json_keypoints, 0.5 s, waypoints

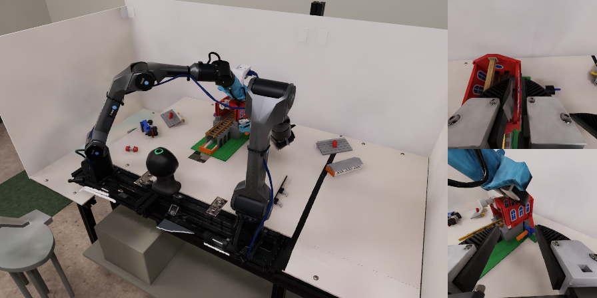R 394 -106 269, 68 69 -26, 71 -70 0, 71. L 482 -29 286, 71 -4 -70, -5 -100 0, 17. Camera -543 -509 840, 71 40 -57, 49 -87 0
{"right": {"points": [312.3, -188.0, 300.4, 361.5, -73.8, 269.0, 426.0, -137.4, 269.2]}, "left": {"points": [396.6, -24.4, 370.1, 481.4, -47.5, 286.3, 483.3, -10.2, 286.2]}}

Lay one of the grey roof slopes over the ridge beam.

{"right": {"points": [312.2, -188.0, 300.3, 361.4, -73.8, 268.9, 425.7, -137.0, 269.1]}, "left": {"points": [360.0, -0.8, 422.4, 445.0, -24.6, 338.8, 446.8, 14.0, 338.6]}}
